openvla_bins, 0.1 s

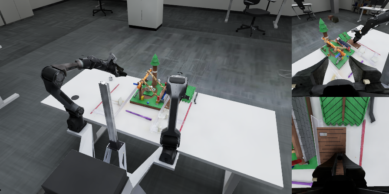R 216 33 1342, 4 67 74, 91 29 -30, 14. L -147 -163 1247, 78 18 60, 42 57 -71, 59. Camera 926, -1 -78 -62

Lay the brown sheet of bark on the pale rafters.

120 110 122 134 117 141 0 128 128 128 128 128 128 153
